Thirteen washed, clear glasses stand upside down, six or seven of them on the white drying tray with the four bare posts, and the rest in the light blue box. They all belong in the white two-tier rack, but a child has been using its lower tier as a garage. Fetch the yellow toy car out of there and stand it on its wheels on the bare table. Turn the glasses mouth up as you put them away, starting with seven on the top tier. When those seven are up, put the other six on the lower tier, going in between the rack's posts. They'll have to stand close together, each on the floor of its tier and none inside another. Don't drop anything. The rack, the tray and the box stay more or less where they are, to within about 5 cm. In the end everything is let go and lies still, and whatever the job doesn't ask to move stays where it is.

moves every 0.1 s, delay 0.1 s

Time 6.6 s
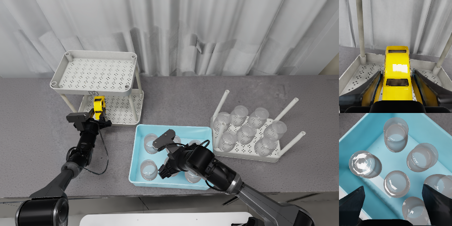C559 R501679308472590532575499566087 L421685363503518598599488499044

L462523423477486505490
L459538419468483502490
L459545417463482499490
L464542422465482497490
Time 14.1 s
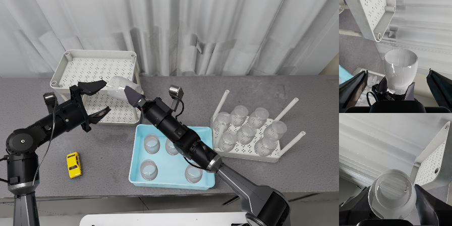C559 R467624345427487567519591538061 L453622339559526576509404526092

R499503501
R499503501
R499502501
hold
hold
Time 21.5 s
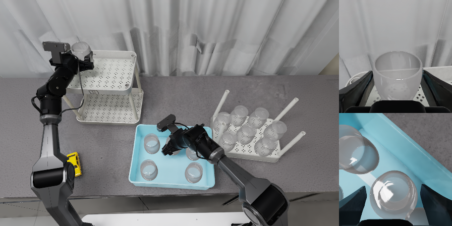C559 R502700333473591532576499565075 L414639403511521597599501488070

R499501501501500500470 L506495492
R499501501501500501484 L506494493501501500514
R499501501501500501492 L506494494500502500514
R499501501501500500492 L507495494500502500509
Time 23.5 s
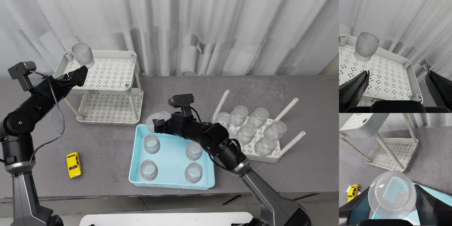C559 R488648338436547561575554538060 L430618354531523592576436490093

R464400523513512566490 L546516463471509440500
R458421521514507556490 L545518476471511445500
R455441520514504546490 L542520486472512450500
R465457513513502531490 L530520496477510463500
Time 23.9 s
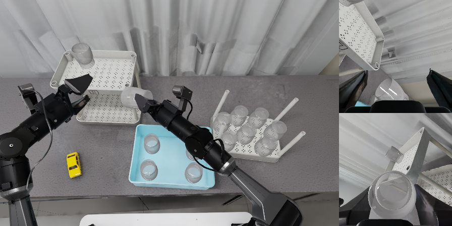C559 R468633347429502570536587534060 L445616340551517584522403507093

R477461506512501522490 L521520503481509474500
R494456499512501515490 L512519507486507484500
R506448495512502513490 L508519509489506490500
R511444493512502511490 L506519509491505493500
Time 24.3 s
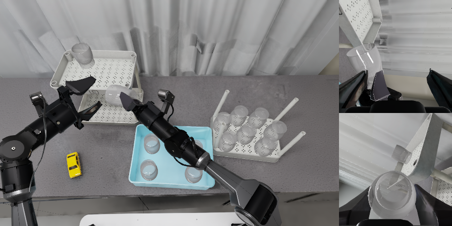C559 R461637350428497570530589534060 L447616339555515582509401513093

R512445493513502510490 L506519510492505495500
R512447492512502510490 L506519510492505495500
R512449492512502510490 L505518510492505495500
R511455493510501508490 L503517510492504496500
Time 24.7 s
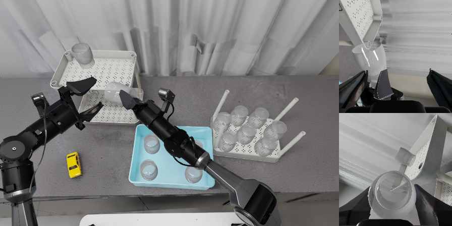C559 R462631350429491570526589537060 L448617339557516581507401514093

R509467494507501505490 L502514509494503497500
R505482496504500503490 L501508505497502498500
R502496499 L501503501
R499504501
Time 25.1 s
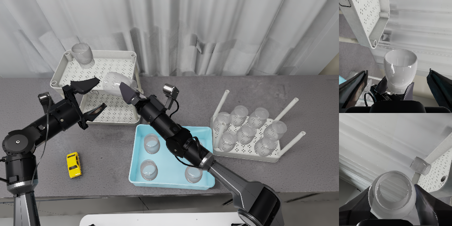C559 R464621348431482570521587544060 L449621341559518578504402520093

R499507502
R499507502
R499506502
R499506502
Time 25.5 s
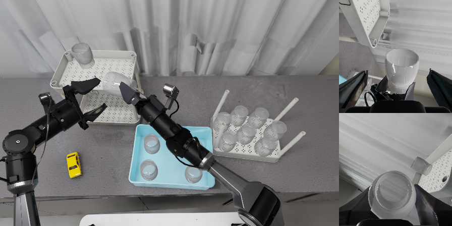C559 R464621348430482569521587544060 L449621341560518578504402519093

R499505502
R499505502
R500504501
R500503501
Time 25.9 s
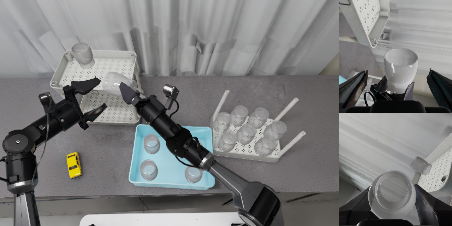C559 R464622348430482570521587544060 L449621341560518578505402519093

R499502501
hold
hold
hold
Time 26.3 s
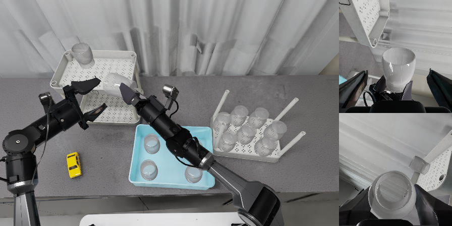C559 R464623348430483570522588543060 L449621341560518578505402519093

hold
R501498500
R501498500
R501498500 L504500508500499500500
R501498500 L508500515501498500500
L512500524502497501500
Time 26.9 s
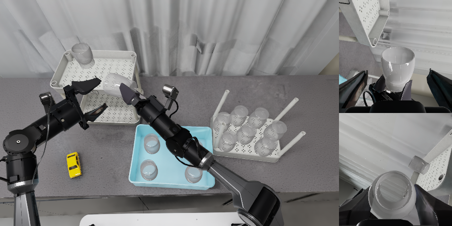C559 R464623348430483570522588543060 L452621343561518577505402519093

L513500530502496501500
L512499529502496501500
L511497525503497501500
L508495518503497501500
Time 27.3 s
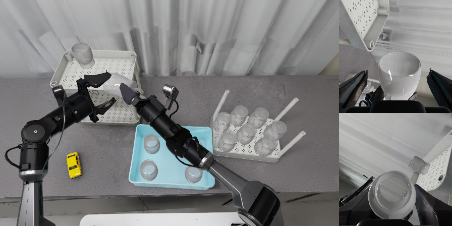C559 R464623348430483570522588543060 L457624351560519578505402519093

L505493513503497501500
L501493508503497501500
L499492505503497501500
L497492503503498501468
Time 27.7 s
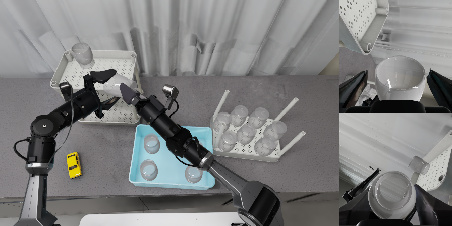C559 R464623348430483570522588543060 L458624353560519578505402520093

L497492502503498501468
L497492502503498501482
L497493501503498502493
L497494501503498502493
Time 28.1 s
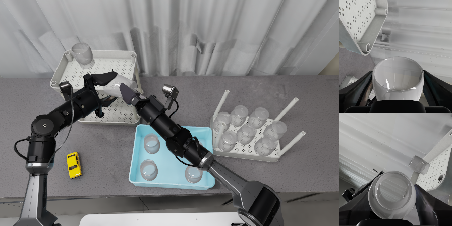C559 R464623348430483570522588543060 L458623353559518578505402519069

L498495501502498501492
R497509501498500498522 L497490501504497500490
R494519502496499496522 L496485500505497499490
R499519499496499496514 L491487501504498499490
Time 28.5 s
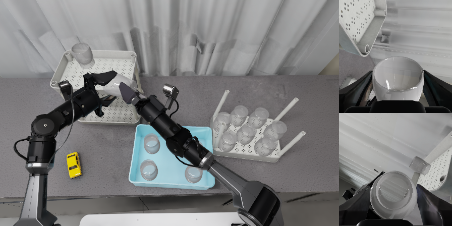C559 R464622348430482570521587544080 L457623354558518580507402517069

R504519497496499496500 L489488500503499498490
R510521494496500495500 L482487503505498500490
R513523493497500495500 L477485506506497502490
R516532489496500490500 L466479512513494513490
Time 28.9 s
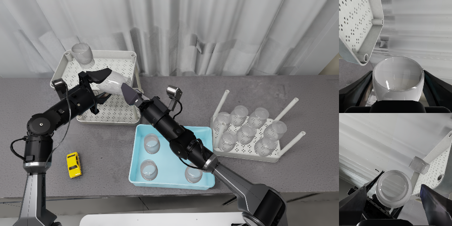C559 R469622345430483570522587543081 L450621357553516583511401512069

R518540485494500485500 L456473516519490522490
R520564480494499465500 L444469520525486534490
R521585477494498447500 L435468524527483542490
R515601480495493434505 L430470526526482549490
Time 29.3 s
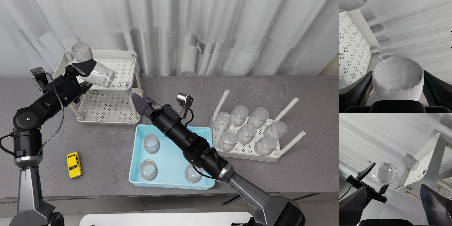C559 R477631338428501569543579543081 L435616364540514591543410495069

R509607484495488430505 L428474525524481553490
R503607487494483430500 L433481520519483556490
R500603488492480433500 L438485516515484558490
R498602492486482438500 L448488511510487554490
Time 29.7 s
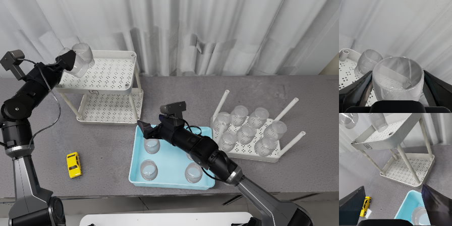C559 R481658334440555559579526556085 L412616374516516597591461491069

R498601495481485442500 L455488507508489550490
R499583497480492457500 L468486502506491537490
R501566497482496470500 L478483498506493526490
R504545494487499482500 L486478494507495514490
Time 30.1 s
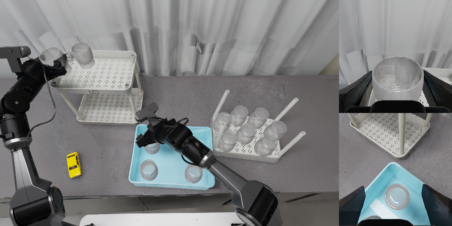C559 R478677336462580546579502562085 L402620378506522597600498495069

R506532491490500488500 L492474492508496507490
R507526489492500490500 L494472491509497504490
R507525489492499491500 L494471490509497503490
R507526489492499491500 L495471490508496502490
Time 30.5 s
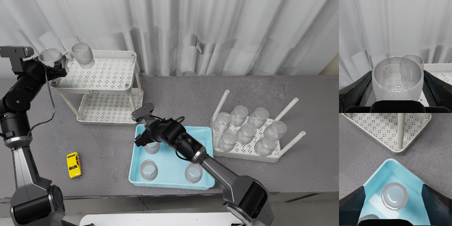C559 R478678336464582545579501562085 L402620378505522598600502494069

R507527488492499491500 L495472491508496501490
R506523489493500493500 L496475491507497501490
R505516492495500495500 L498481492505498501490
R503510495497500497500 L500487494503499501490
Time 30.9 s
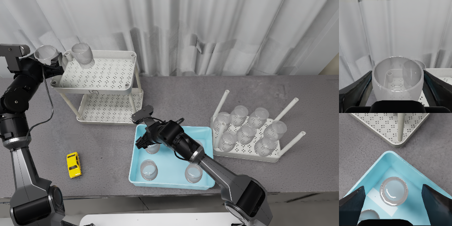C559 R479682334468586541578499562085 L400616377503517599600503497069

R502505497 L500493496
R501502498 L500499499
L499502500
L499503501
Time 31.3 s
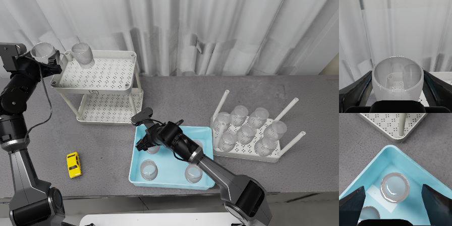C559 R480684333470587540578499562085 L401613376502515599600504497069

L499503501
L500502501
L500502501
L500502501
L500502501
hold
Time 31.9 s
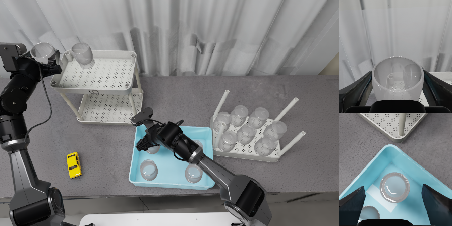C559 R480684333470587540578499562085 L401613376502515599600504497069

hold
R500508502 L502506506
R499516503501500502500 L504510511499501500490
R498527506 L504520521498502499490
R498532509502501503500 L505531530496503499490
R498528510502502502500 L505538533496503499490
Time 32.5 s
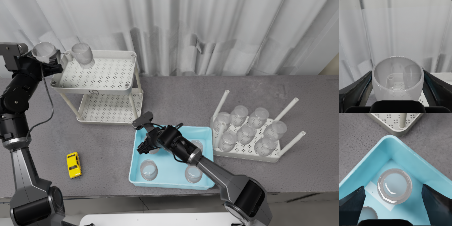C559 R480693333470587538578499563085 L401616380502515599600503497069

R497524511501502502500 L506539531496503499490
R497517510 L507536523497503499490
R498513509 L508533517498502499490
R499507508 L508527509
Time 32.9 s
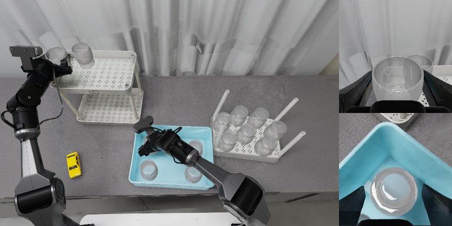C559 R479700334470587538578499563085 L401630388504520598600502495069

R500503507 L508523504499502500490
R500501506501501501466 L507518500
R500500506501501501466 L508512498
R500499506501501501480 L509502496500503500515
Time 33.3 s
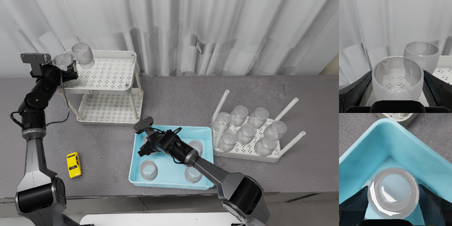C559 R479701334470587538578499562063 L401637390504520598600501496069

R500499506501501501490 L509502497499503500515
R500499505501501501490 L510503497498503500509
R500499505501501501490 L510505498498504500500
R500499504 L510507498497504500500
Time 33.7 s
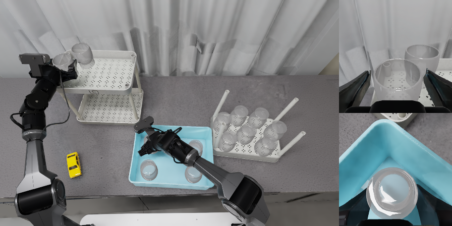C559 R479701335470587539579500562063 L401635389503518598600502497083

R500499503 L511508498497504500500
R499489502502500501490 L509513493493505500500
R498478502502500502490 L507518489490505499500
R501465498501501502490 L502512479491503496500
